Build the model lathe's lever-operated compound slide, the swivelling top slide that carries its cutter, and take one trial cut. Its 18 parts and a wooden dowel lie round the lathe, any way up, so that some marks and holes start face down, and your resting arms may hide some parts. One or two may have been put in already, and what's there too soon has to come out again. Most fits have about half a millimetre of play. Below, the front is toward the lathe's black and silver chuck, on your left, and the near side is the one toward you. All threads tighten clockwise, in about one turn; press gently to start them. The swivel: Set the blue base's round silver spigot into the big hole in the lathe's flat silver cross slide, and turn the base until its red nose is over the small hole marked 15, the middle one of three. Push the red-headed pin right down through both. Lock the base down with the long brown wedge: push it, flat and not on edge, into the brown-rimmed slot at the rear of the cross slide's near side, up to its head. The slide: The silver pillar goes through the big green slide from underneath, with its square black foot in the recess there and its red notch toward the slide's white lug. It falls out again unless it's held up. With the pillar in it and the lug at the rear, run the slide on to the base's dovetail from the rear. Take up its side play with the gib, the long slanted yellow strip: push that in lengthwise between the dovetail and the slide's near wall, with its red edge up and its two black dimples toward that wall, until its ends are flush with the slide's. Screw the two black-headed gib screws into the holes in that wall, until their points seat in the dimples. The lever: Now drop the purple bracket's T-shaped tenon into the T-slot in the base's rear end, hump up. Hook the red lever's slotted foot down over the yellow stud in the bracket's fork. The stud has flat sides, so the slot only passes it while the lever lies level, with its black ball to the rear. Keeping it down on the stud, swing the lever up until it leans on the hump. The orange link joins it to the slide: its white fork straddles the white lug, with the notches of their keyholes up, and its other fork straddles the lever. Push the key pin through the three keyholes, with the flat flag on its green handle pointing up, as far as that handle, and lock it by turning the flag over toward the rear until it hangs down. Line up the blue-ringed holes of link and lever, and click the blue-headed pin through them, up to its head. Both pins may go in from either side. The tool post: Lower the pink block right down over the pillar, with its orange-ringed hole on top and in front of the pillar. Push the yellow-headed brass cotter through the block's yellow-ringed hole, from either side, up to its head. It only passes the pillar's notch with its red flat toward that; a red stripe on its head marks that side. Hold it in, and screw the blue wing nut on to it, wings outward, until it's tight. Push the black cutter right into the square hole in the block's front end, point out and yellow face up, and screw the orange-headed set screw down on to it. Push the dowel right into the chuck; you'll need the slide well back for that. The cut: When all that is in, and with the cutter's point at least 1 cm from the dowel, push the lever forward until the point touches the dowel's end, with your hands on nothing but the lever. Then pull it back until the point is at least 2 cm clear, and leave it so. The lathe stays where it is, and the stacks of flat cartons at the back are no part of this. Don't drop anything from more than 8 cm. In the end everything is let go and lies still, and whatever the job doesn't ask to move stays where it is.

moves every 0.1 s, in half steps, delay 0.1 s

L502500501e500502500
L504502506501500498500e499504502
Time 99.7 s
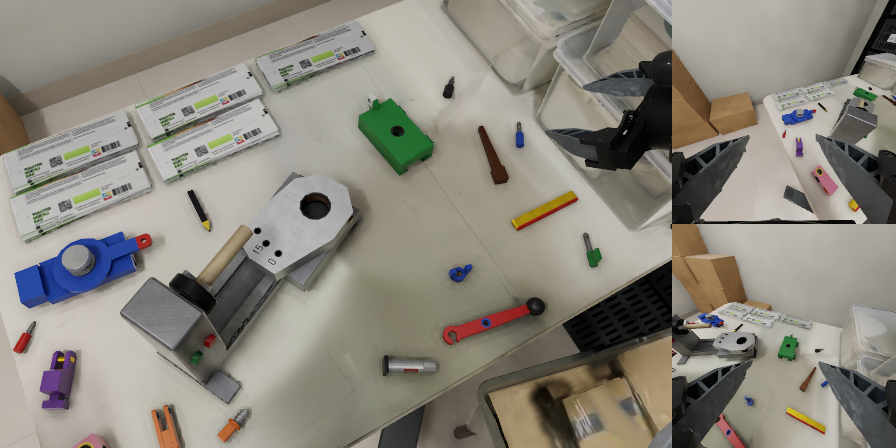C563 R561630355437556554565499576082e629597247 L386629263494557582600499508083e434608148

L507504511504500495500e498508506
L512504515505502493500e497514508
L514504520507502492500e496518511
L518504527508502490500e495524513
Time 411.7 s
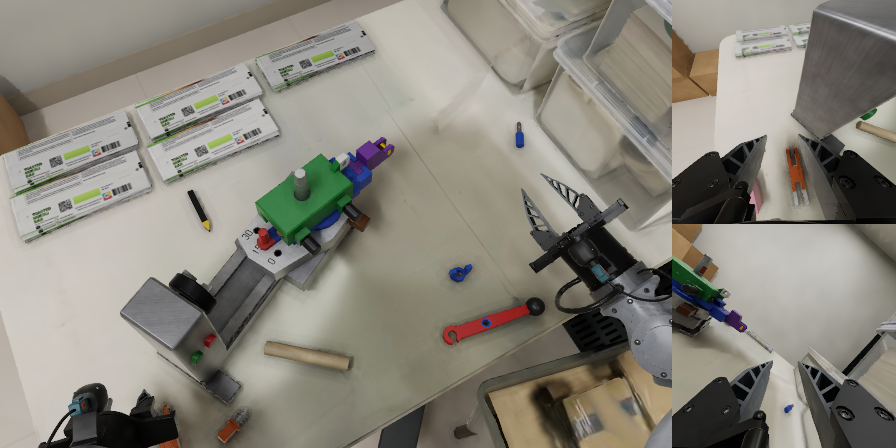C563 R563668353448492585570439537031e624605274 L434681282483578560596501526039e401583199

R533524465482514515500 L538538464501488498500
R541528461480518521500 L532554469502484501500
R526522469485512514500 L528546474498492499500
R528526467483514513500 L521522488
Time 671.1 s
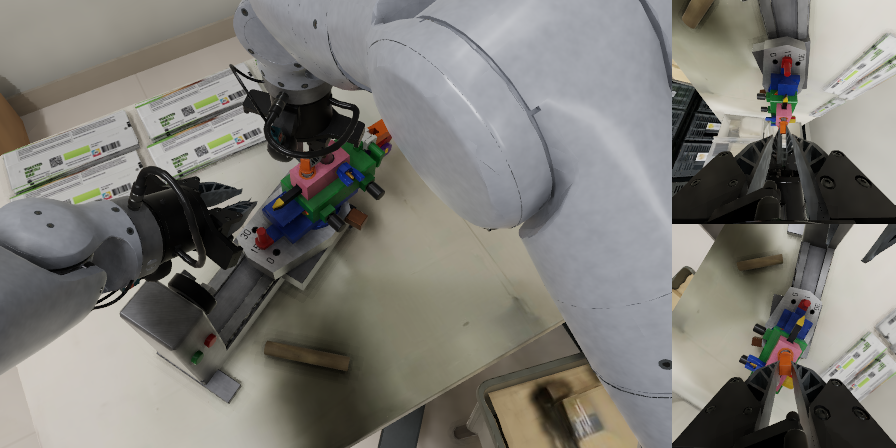C563 R486656353499600501408499540013e517549295 L472644335554560559426500567023e430546246

R499504496499564502490
R499504496497564501490
R501504498497564501490
R501504498498564499490
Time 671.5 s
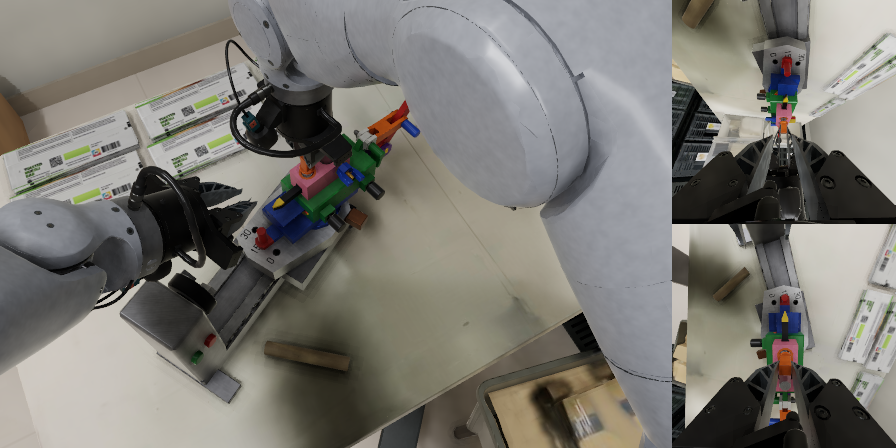C563 R486656353499600501438499579013e520549297 L472644335554560559426500567023e430546246

R501504498498564499490
R501504498500564500490
R501504498500564500490
R501504498498564499490e516498510
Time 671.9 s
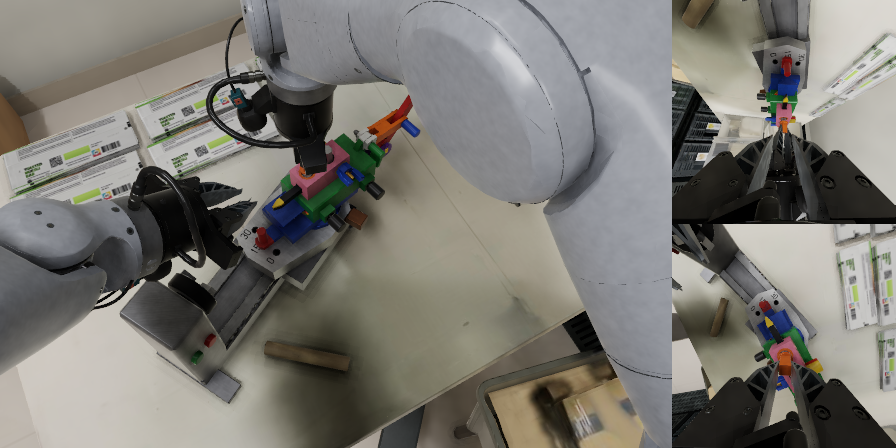C563 R486656353499600501483499599013e521549298 L472644335554560559426500567023e430546246

R501504498500564500490e518498510
R501502498499564502490
R501502496498562499490
R501504498498564499490
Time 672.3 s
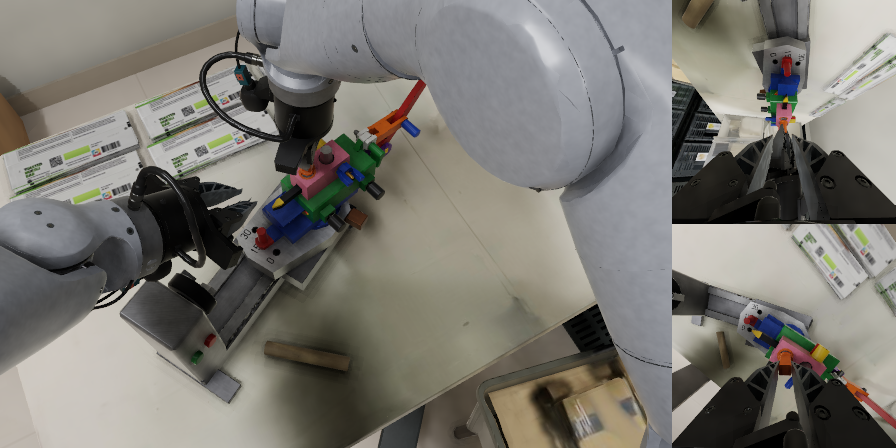C563 R486656353499600500532500595013e523548299 L472644335554560559426500567023e430546246

R500502500500536500490
R501502498501506498490
hold
hold
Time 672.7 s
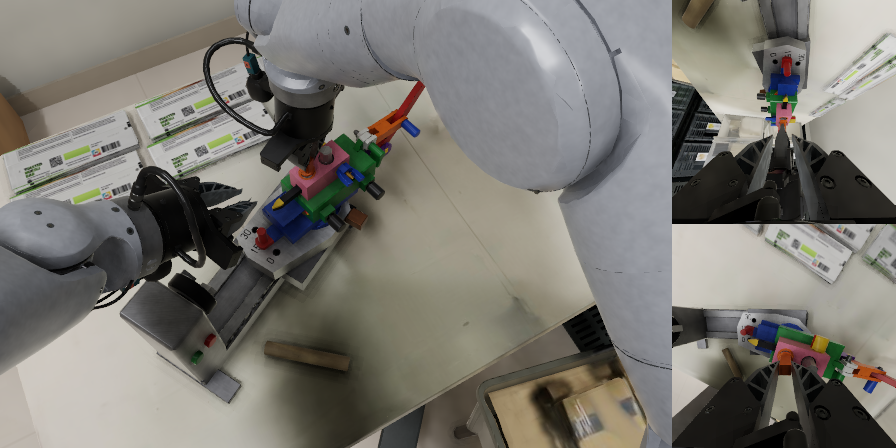C563 R486656352499600500552501585013e523548299 L472644335554560559426500567023e430546246

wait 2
R499500502500500500514
R497498503499500502512
R497500501499466502509
R497498503499434502500
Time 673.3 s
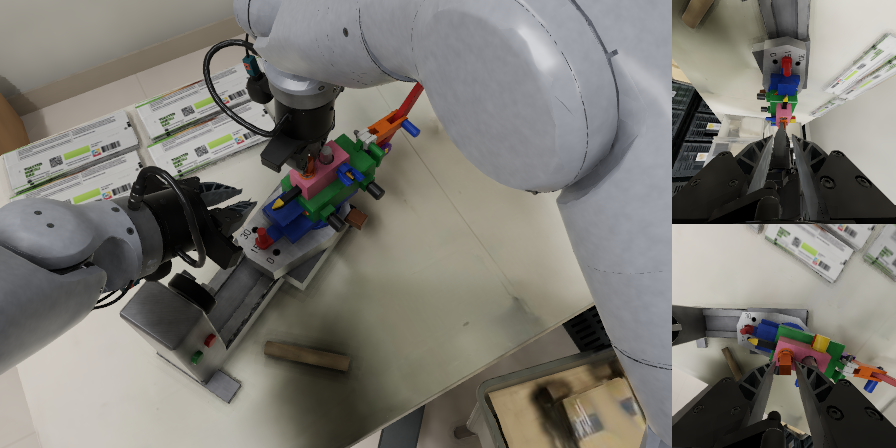C563 R487657352500600500547500588023e523548299 L472644335554560559426500567023e430546246

R492498499499426502500
R494498500501426503500
R494498498499426502500
R496498499499426502500
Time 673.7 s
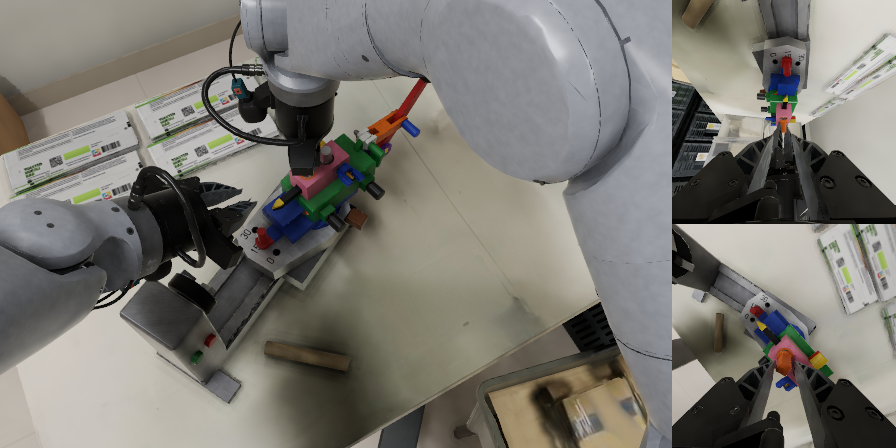C563 R487657353500600500494500600023e524549300 L472644335554560559426500567023e430546246

R496498501501426503500
R497498501500426500500
R500498500500426500500
R499498502502426501500
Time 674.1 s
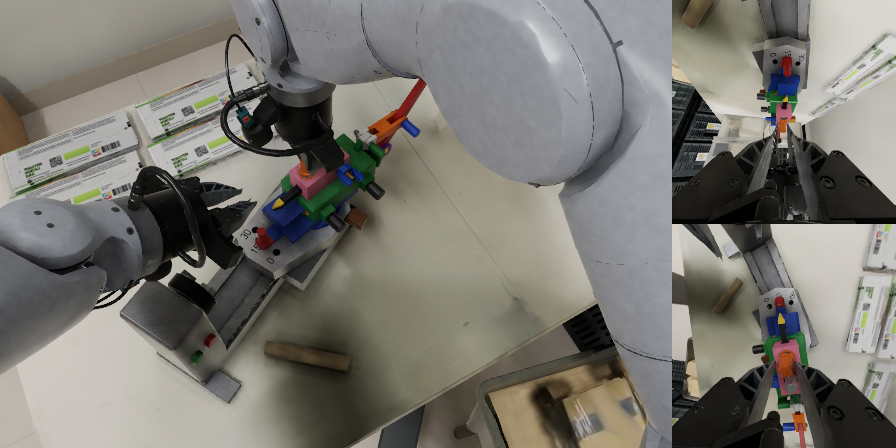C563 R486657352499600499441500581023e523549300 L472644335554560559426500567023e430546246

R499498502502426501500
R497498501502426501500
R497496501501426503500
R500496500500426500500
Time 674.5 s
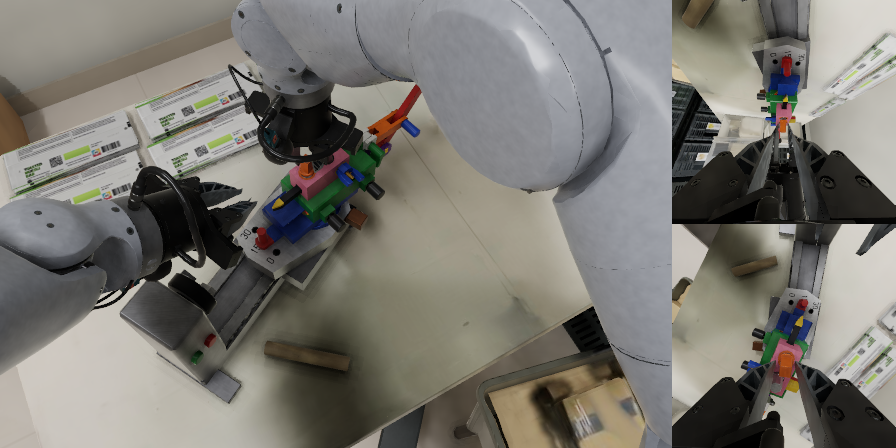C563 R486657352499600500407499536023e522549299 L472644335554560559426500567023e430546246

R501496503500426500500
R497496501502426501500
R497496501501426503500
R496496499499426502500e543498528
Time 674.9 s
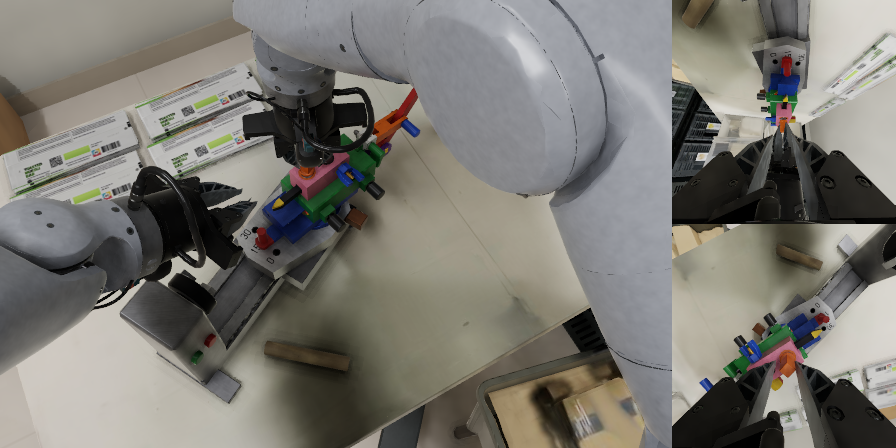C563 R487657353500600500402500479023e523549300 L472644335554560559426500567023e430546246

R496496499499428502500e558502539
R493498495496428505500
R494500494496428505500
R496500494497424503500
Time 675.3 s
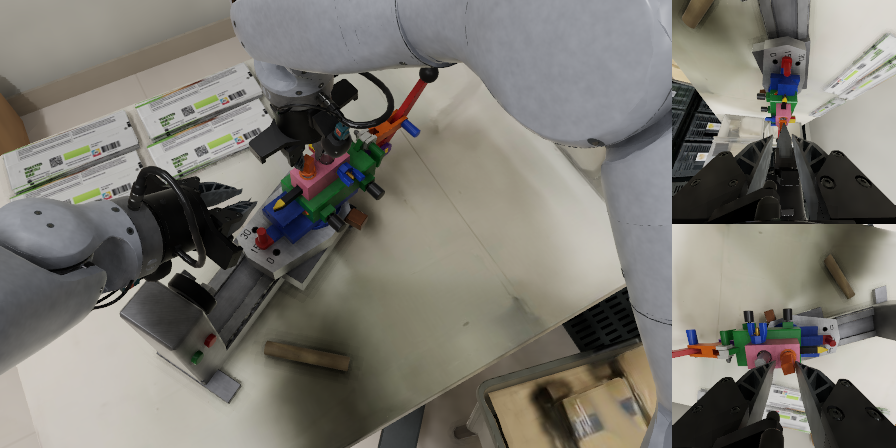C563 R487656353501600502428502431023e532550305 L472644335554560559426500567023e430546246

R496500494497454501500
R498498495498482499500
R499498497498498499476e474488483
R498498499500500500476e473486480
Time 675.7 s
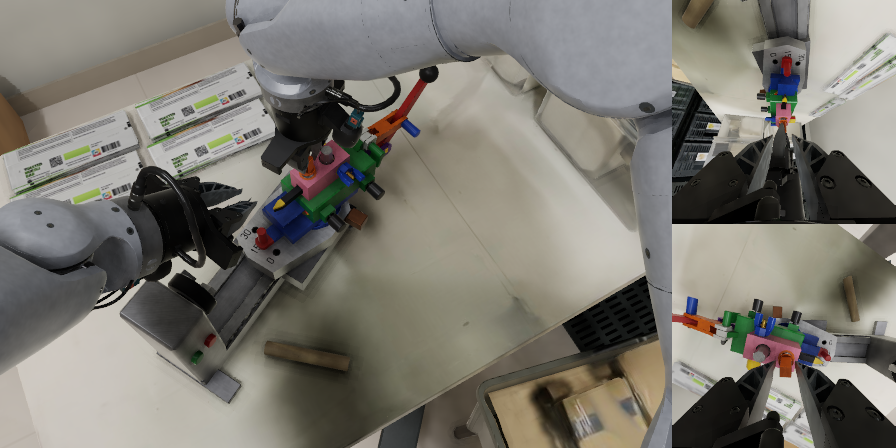C563 R486657352500600500448500414018e537552309 L472644335554560559426500567023e430546246

R500494506503500499487
R499496504502500501488
R499496504502500501488
R499496504
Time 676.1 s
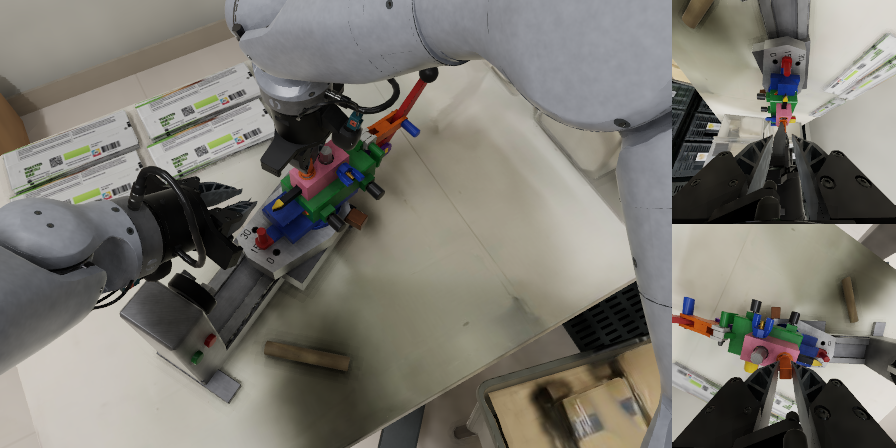C563 R486657352501600500449501414013e534551307 L472644335554560559426500567023e430546246

R499496504
R499496504500530500490
R499496504500558500490e449484463
R501498503503562499490e435486454
R502496505505560498490
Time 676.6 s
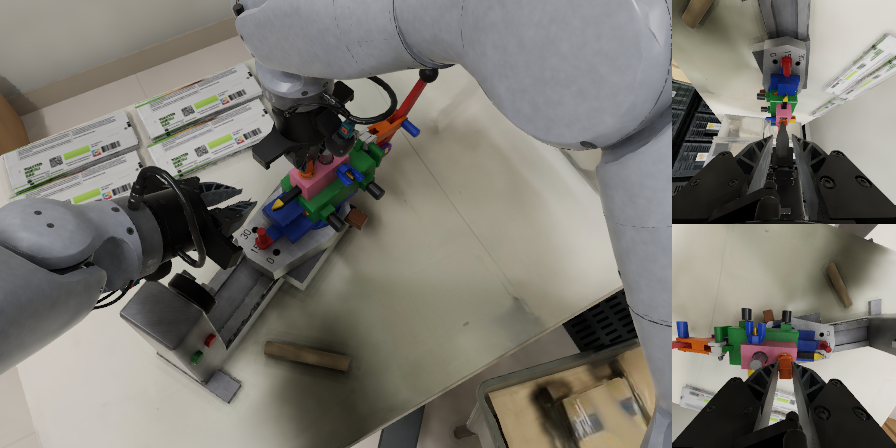C563 R486657352499600499426499432013e529550304 L472644335554560559426500567023e430546246

R501496504503560497490
R501496504501562496490
R501498504503560497490
R501500504503560499490e498500499
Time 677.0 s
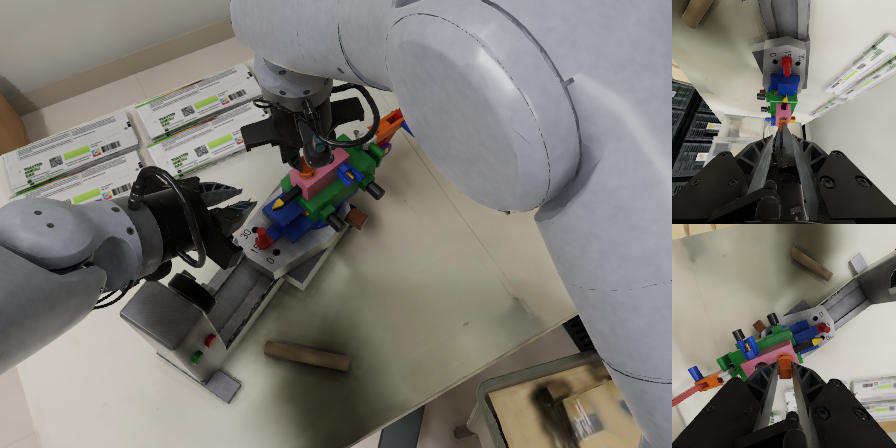C563 R486657352499600499403499474013e519549297 L472644335554560559426500567023e430546246

R503500503501562498490e517498512
R502498501499564502490
R499498502500564500490
R502500501500562500490
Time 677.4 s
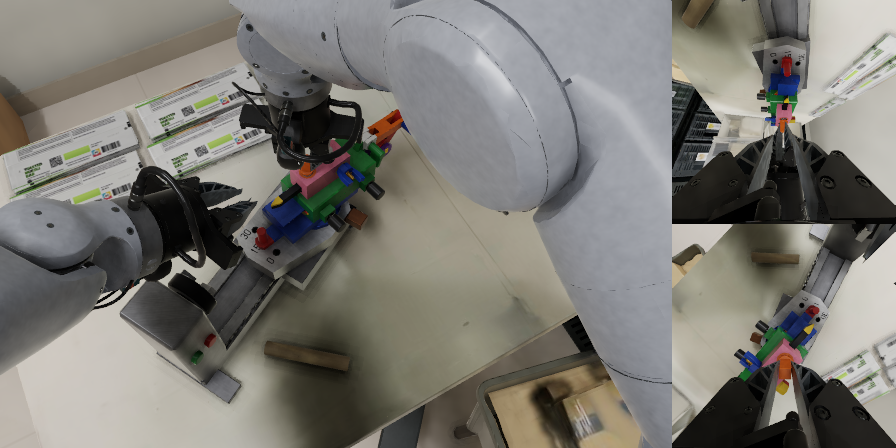C563 R486657352500600500402500521013e519550297 L472644335554560559426500567023e430546246

R499500502500562500490
R501500503500564500490
R501498503500564500490e515500512
R501498503500562500490e515498512
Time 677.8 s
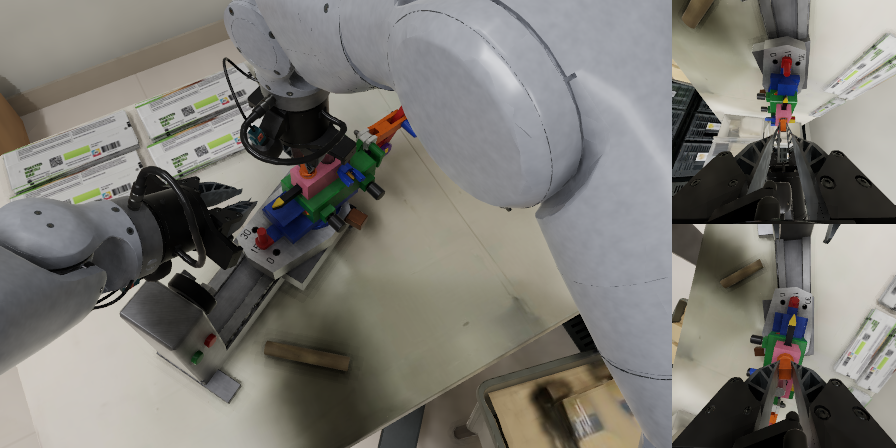C563 R486657352500600501423500564013e520550298 L472644335554560559426500567023e430546246

R502498501499564502490
R501500503500564500490
R501498503500534500490
R502498501500506500490
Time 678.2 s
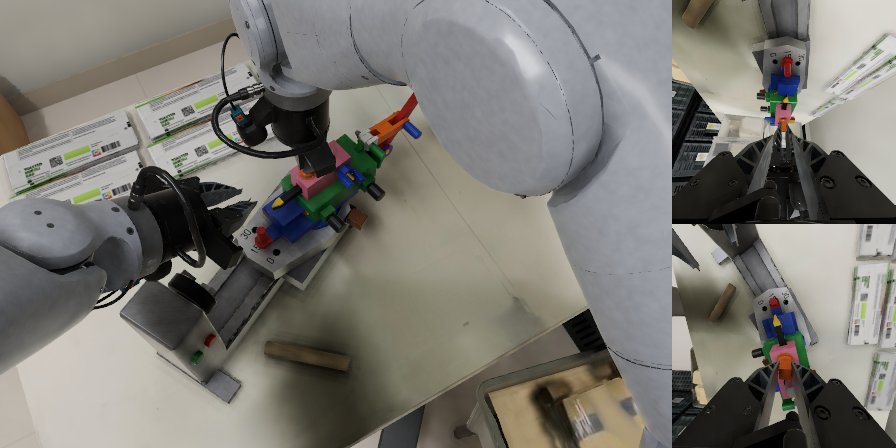C563 R486658352500600500458500591013e522550299 L472644335554560559426500567023e430546246

hold
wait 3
R501498503500520500490
R501498503500540500490
R501500503500548500490
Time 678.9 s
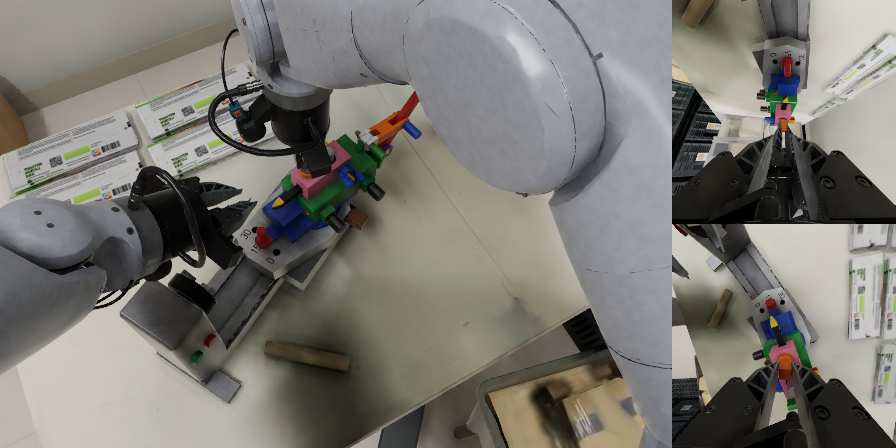C563 R486657352500600500469500595013e522550299 L472644335554560559426500567023e430546246

R502500501500548500490
R502500501500526500490
hold
hold
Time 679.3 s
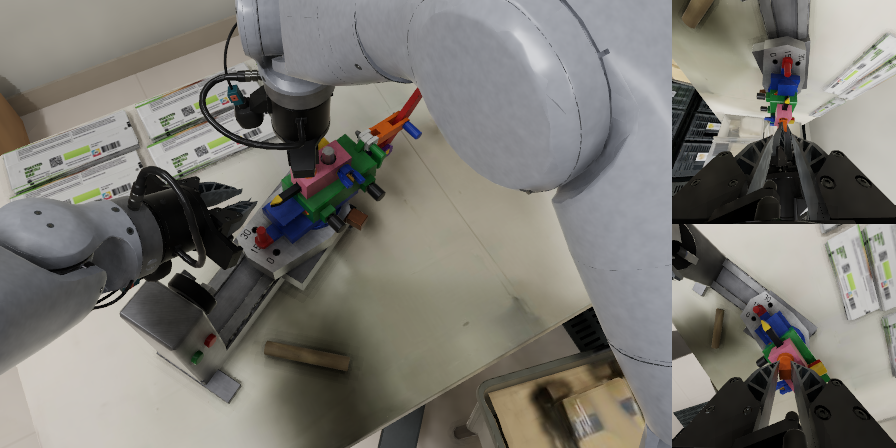C563 R486657353500600501493499600013e522549299 L472644335554560559426500567023e430546246

hold
R501500498500522500490
R501500498500540500490
R501500498498544499490
R501500498498546499490
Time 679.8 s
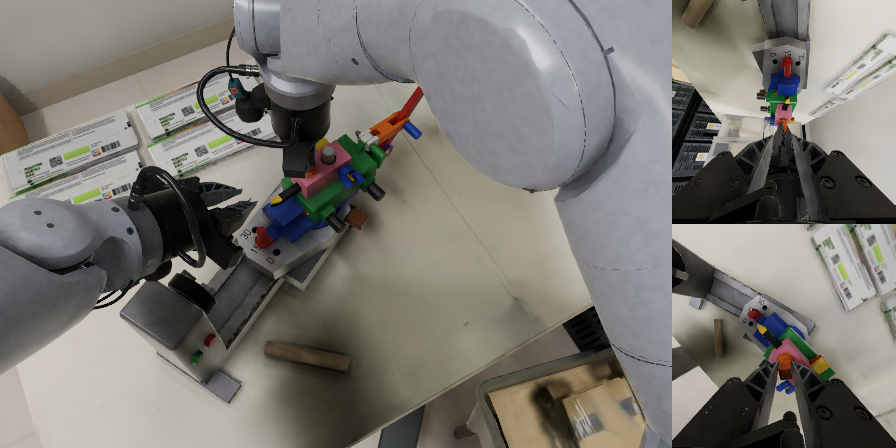C563 R486657353500600501512499599015e523549299 L472644335554560559426500567023e430546246

R500502500500528500490
R500502500500506500490
hold
hold
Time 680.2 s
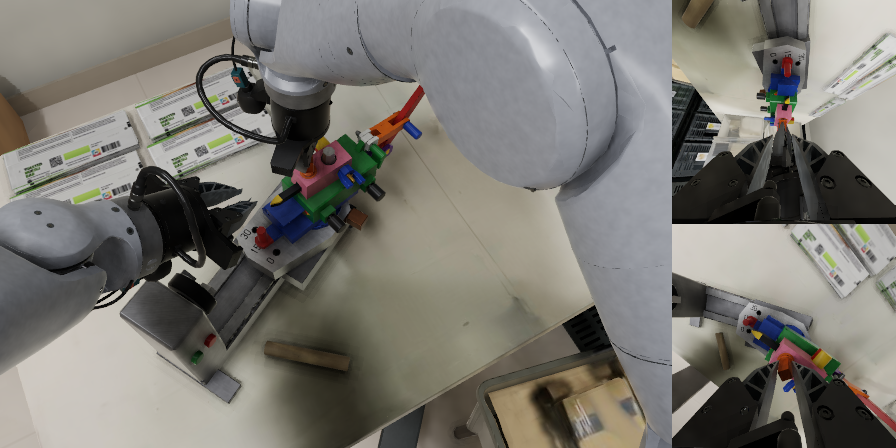C563 R486657353500600501528499596015e523549300 L472644335554560559426500567023e430546246

R501500498500476500490
R501500498500452500490
R498500499500446500490
R497498501500446500490
R499498502500468500490
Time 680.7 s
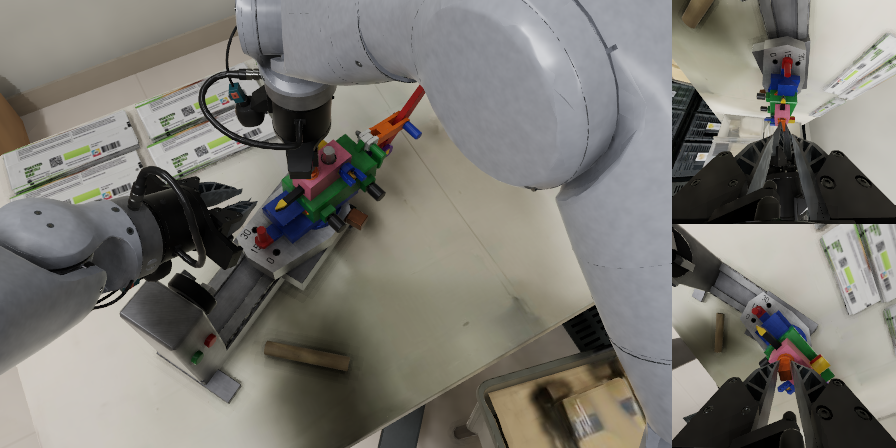C563 R486657352500600500495500600014e523549300 L472644335554560559426500567023e430546246

R499500502500492500490
hold
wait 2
R497500503500506500490
R497502503500512500490
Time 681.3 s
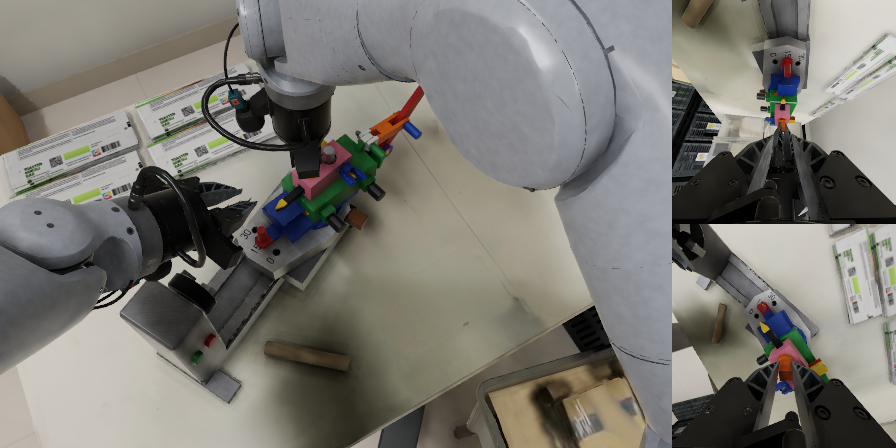C563 R486657352500600500487500599013e523549300 L472644335554560559426500567023e430546246

R499502504502508501490
hold
hold
hold
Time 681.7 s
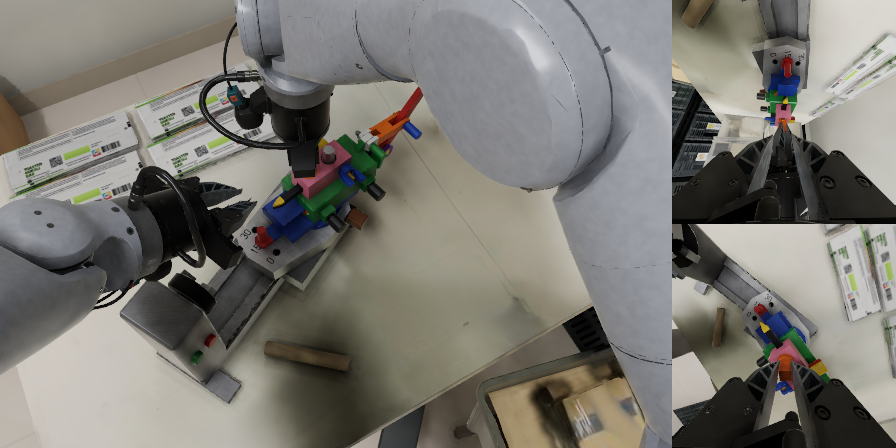C563 R486657353500600500491500600013e523550300 L472644335554560559426500567023e429547245

Le477514488
Le454528475
Le445540470
Le447544471
Le450548472
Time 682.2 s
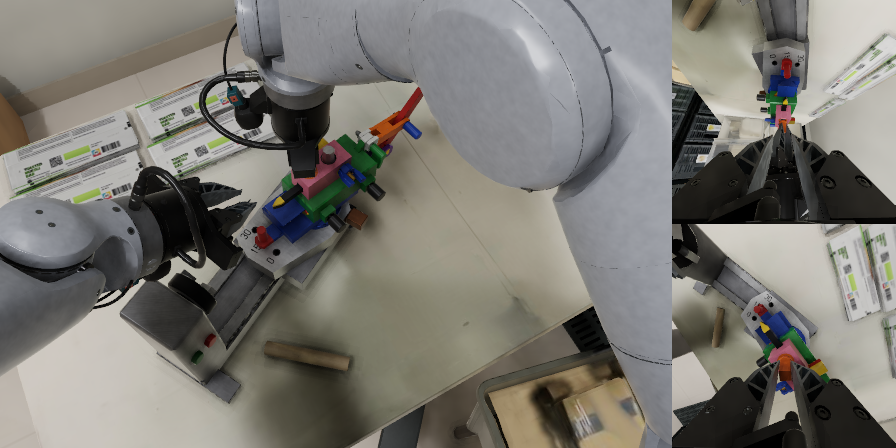C563 R486657353500600500491500600013e523550300 L472644335554560559427499568023e421552241

Le453552471
Le457556472
Le461558474
Le464560475
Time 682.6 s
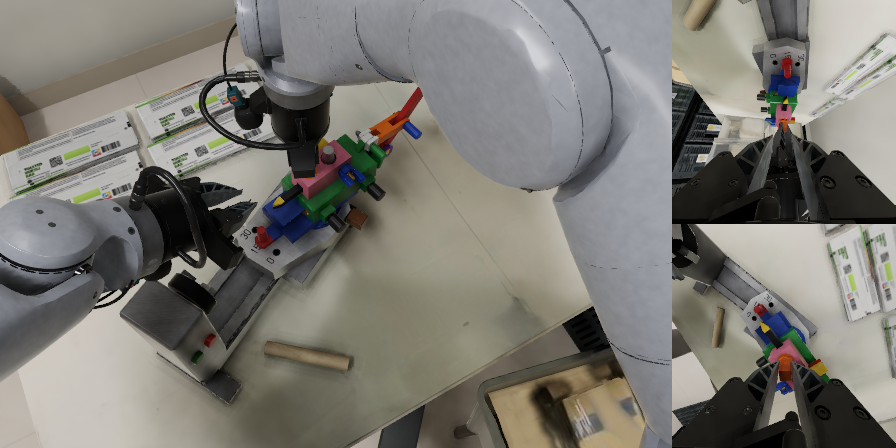C563 R486657353500600500491500600013e523550300 L472644335554560559427499568023e412563236

Le468564476
Le473566476
Le478568478
Le482570479
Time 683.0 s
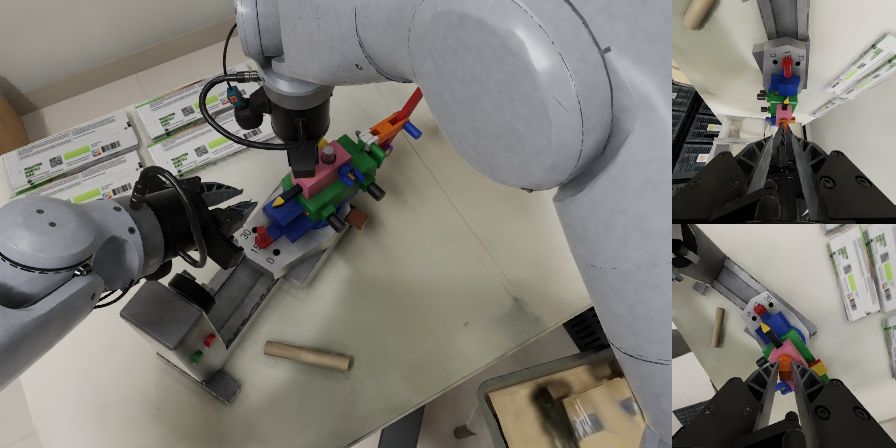C563 R486657353500600500491500600013e523550300 L472644335554560559427499568023e406575231

hold
hold
hold
hold
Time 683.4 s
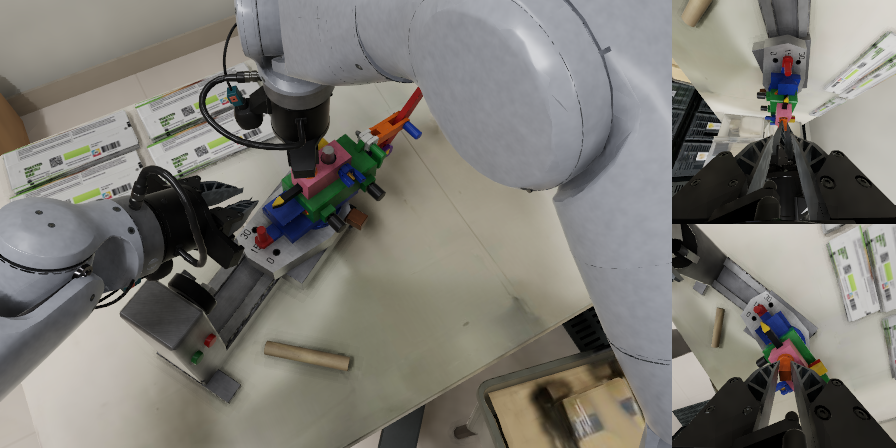C563 R486657353500600500491500600013e523550300 L472644336554559559426500568023e404582229

hold
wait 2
R500498500500500500514 L516510478497512509521
R500498500500500500512 L534520457493526521521
R500500500498500499509 L548524447492532523512
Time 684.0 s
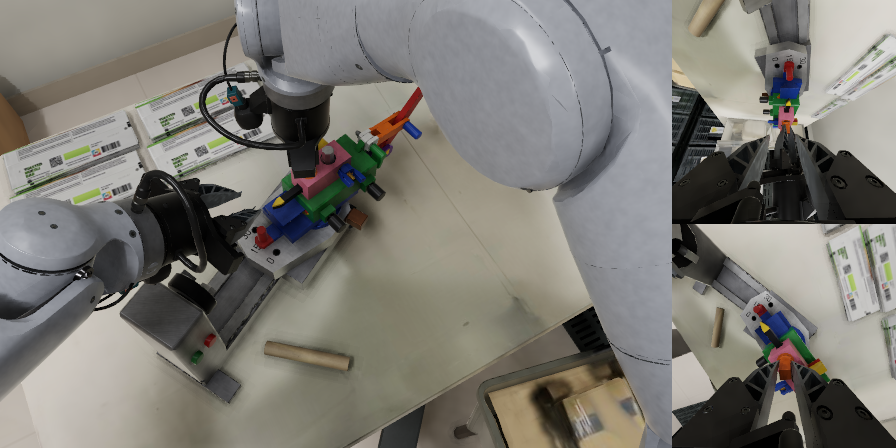C563 R486657353500600501491499600019e523550300 L473646333554563555430498571037e405581229

R497500497 L554524447492532523500
R497480497 L553526446491532525500
R499458496 L553526446491534525500
R503452499502488505500 L549530445492534523500
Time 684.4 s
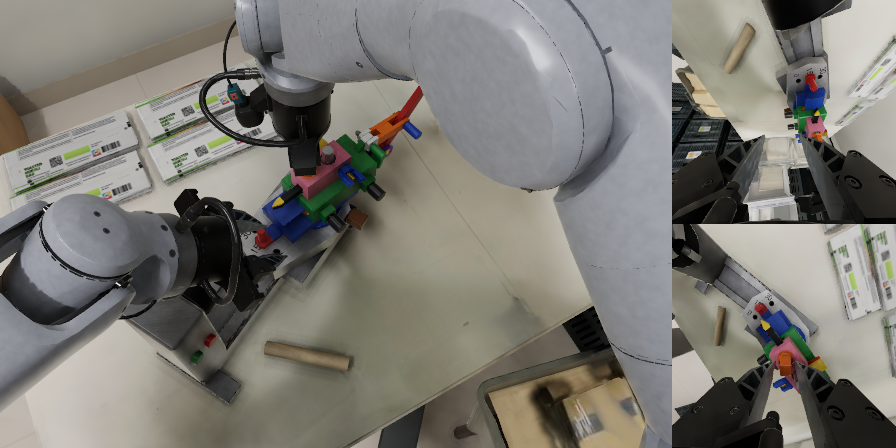C563 R486655353501600500491500600024e523549299 L481651322553575540448492585043e407577233

R504460499505474510500 L546534446492534523500
R510472495504468512500 L541544449491532525500
R514476496504468514500 L538548452491532525500
R517480493502466513500 L528558455491534525500
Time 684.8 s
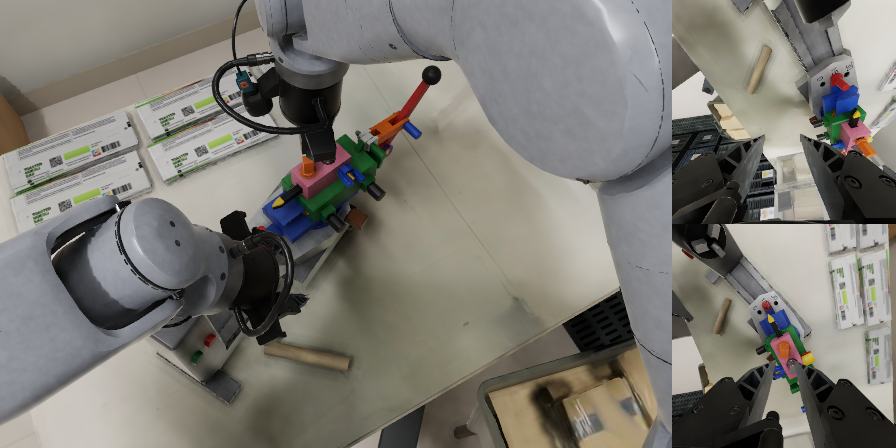C563 R488648353494600503473495596024e527542297 L488658312546585524469490595043e411573241

R518482496504466514500 L521562463491534525500
R520484496504468512500 L512568470491532525500
R523484495504468512500 L506570477491532525500
R520486496502468511500 L503568478492532523500
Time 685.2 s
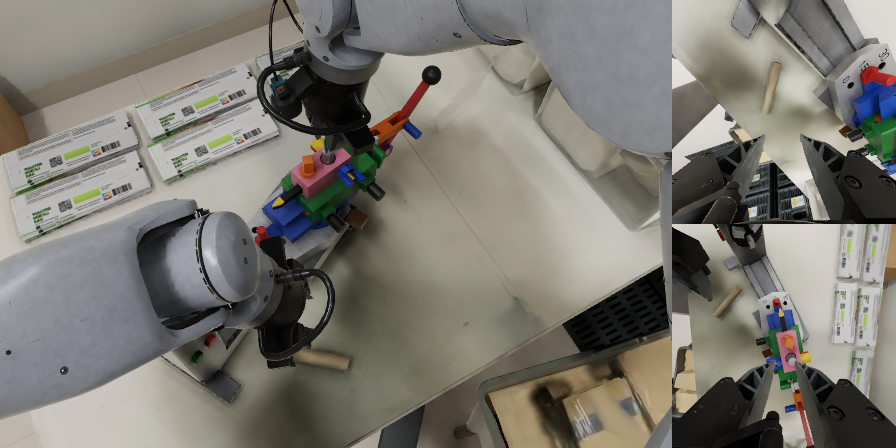C563 R492645353485599504449488585024e534538296 L490671306534593510493492599043e419571251

R520488496500474511500 L504560482493528519500
R514492496501480509500 L503546484493520514500
R512494496502486507500 L504538489494516511500
R508494496502488505500 L505532491497512508500
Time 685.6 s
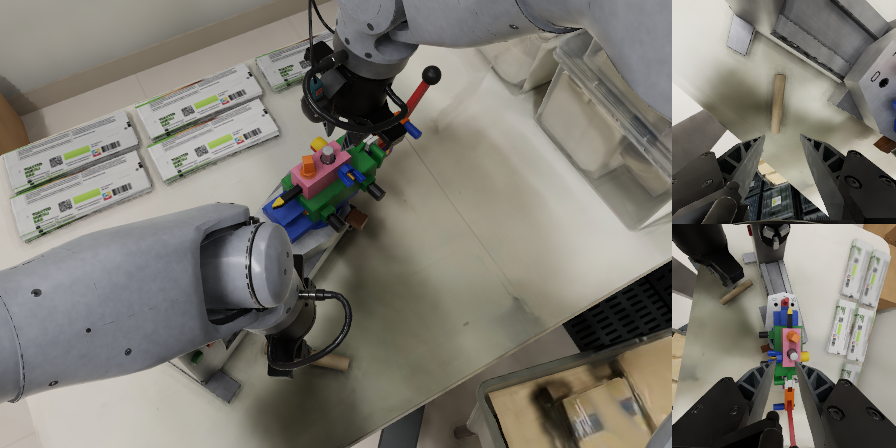C563 R496644353478597503435483574024e540535296 L490681303523597501510497599043e426573259

R505494498501490504500 L507528492497510508500
R503494497499492504500 L506524494498508506500
R505496498499494502500 L506520494499508504500
R503496499501494503500 L505516493499506504500
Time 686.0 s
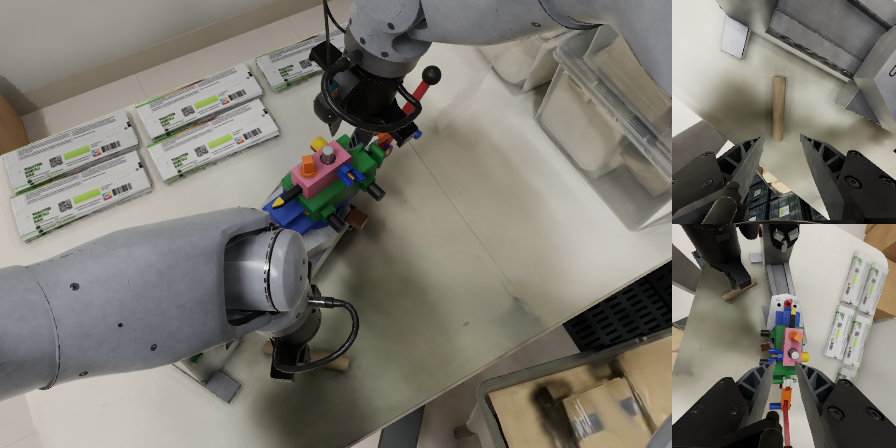C563 R497643353475597502431481570024e542535296 L490686302519598499515498599043e430574262

R501498496501494503500 L506514494499506504500
R503498497 L505514493499506504500
R503498497499496502500 L505514493497506503500
R501498496499494502500 L505512493497506503500
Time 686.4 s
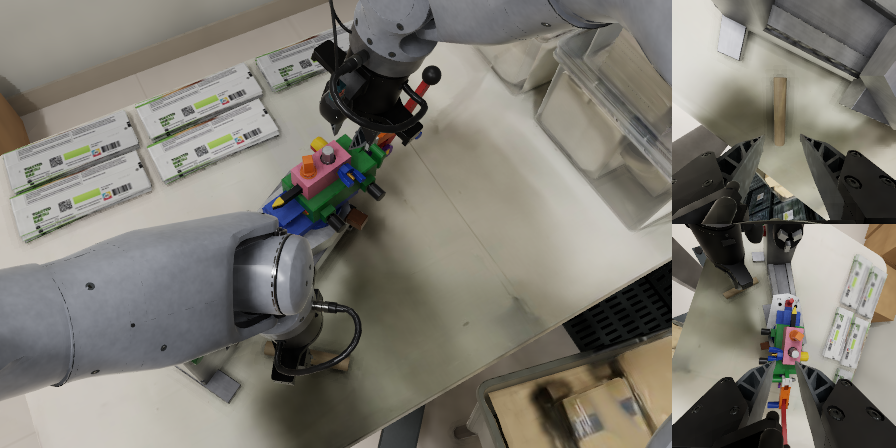C563 R498643353474597502429479567024e542534296 L490688302517598498517499598043e431575263

R501498496 L506508496
L506506496
L506504496
L506504496
